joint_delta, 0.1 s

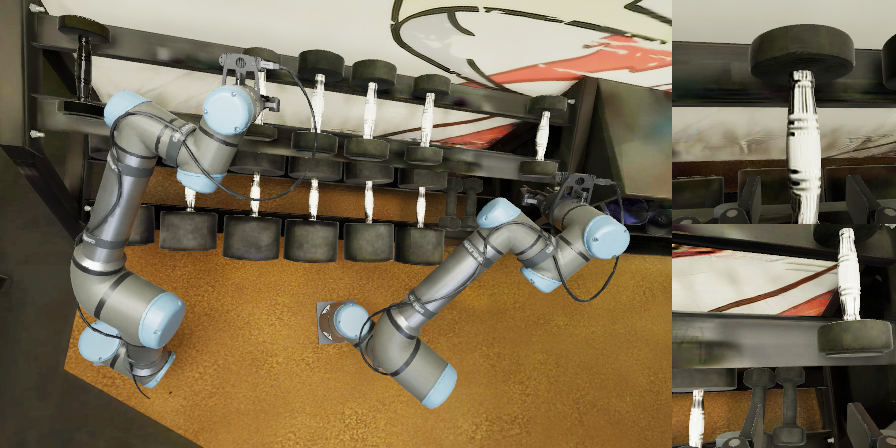R joints -133 -82 -57 -91 102 -34, 296 -774 763, 61 -30 -73, -18 -95 24, 57. L joints -122 -111 -26 -96 101 -24, 527 -45 739, 62 -18 -76, -13 -98 13, 58. Camera -2 -9 1530, 26 -25 -93, -8 -97 24

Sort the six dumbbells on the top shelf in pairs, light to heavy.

R500500500500500500501 L501500488511501500499
